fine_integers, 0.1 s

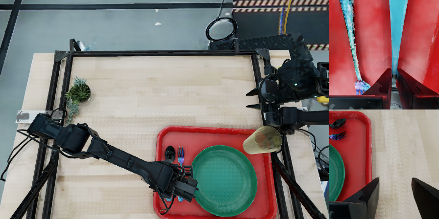R 40 -280 226, 12 59 -80, 99 -12 6, 36. L -158 -20 23, 20 -16 -97, 6 99 -15, 6. Camera -211 3 859, 33 -1 -94, -2 -100 0
3967,-27957,22555,-19761,-17947,-7188,3562,-15819,-1971,2270,687,29274,-2296,570

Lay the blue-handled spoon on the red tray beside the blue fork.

3974,-27939,22561,-19761,-17932,-7199,3616,-15855,-1970,2122,779,29285,-2316,1824
